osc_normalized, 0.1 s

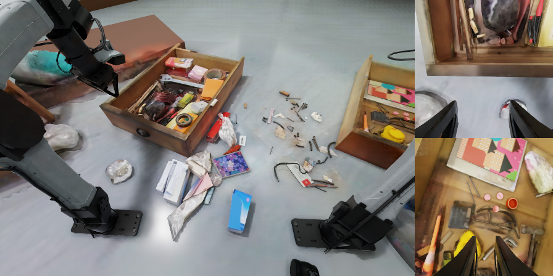R 411 -677 204, 38 -32 -87, -22 -94 25, 20. L 341 348 228, 20 1 -98, -39 -91 -9, 52. Camera -86 -7 557, 60 7 -80, 6 -100 -4

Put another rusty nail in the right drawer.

done
